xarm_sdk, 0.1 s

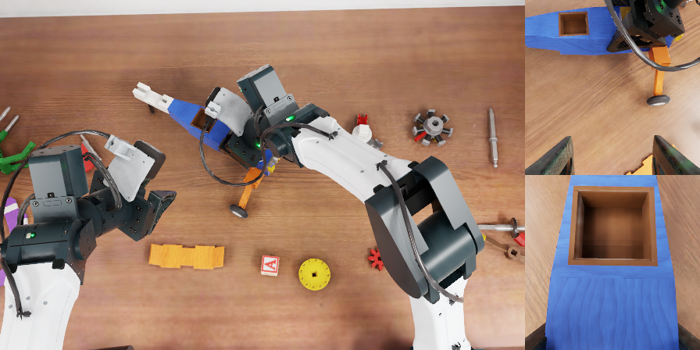R 416 72 77, 31 52 -80, 86 -50 1, 56. L 282 183 182, 53 -46 -71, -59 -80 8, 50. Camera 24 20 904, 36 0 -93, -3 -100 -1
right.set_servo_cartesian([415.9, 71.8, 76.6, 179.4, -37.2, 60.0])
right.set_gripper_position(504)
left.set_servo_cartesian([281.9, 183.4, 182.4, 173.2, -44.3, -31.6])
left.set_gripper_position(451)

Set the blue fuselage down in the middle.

right.set_servo_cartesian([411.7, 89.5, 88.8, 179.3, -39.4, 65.6])
right.set_gripper_position(134)
left.set_servo_cartesian([281.8, 183.3, 182.3, 173.2, -44.4, -31.6])
left.set_gripper_position(455)
